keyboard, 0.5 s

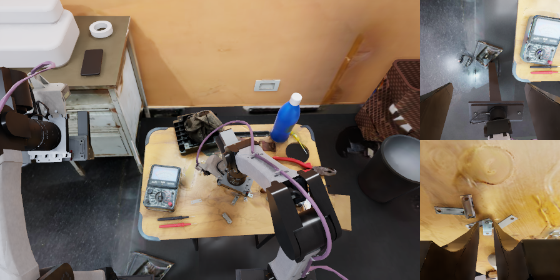R 117 832 279, 1 100 -1, 41 0 91, 17. L -311 544 270, 0 89 46, 100 -3 4, 87. Camera 847, 1 87 49, 100 -1 0

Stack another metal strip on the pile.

R> a9 r31 w10 i4 e3 j2 x17
